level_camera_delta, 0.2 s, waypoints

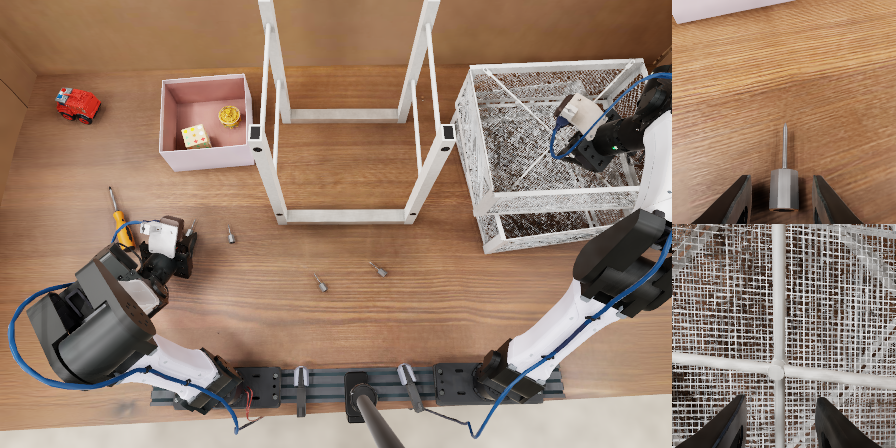R 459 727 415, -17 93 34, 65 -15 74, 35. L -321 880 285, 22 54 81, 97 -1 -26, 30. Camera 893, 0 94 34, 100 0 0

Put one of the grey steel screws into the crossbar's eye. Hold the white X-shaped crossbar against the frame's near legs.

R500500500500500500499 L500500500500500500499
